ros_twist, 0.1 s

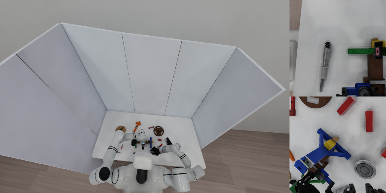R 233 -93 81, 7 58 -81, -72 -53 -45, 28. L 300 7 57, 0 1 -100, 100 1 0, 49. Camera -51 -41 1334, 63 2 -77, 2 -100 -2

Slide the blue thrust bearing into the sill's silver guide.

right_twist: {linear: {x: 0.000, y: 0.000, z: 0.000}, angular: {x: 0.00, y: 0.00, z: 0.00}}
right_gripper: {position: 0.028}
left_twist: {linear: {x: 0.003, y: -0.002, z: -0.004}, angular: {x: 0.00, y: 0.00, z: 0.00}}
left_gripper: {position: 0.007}
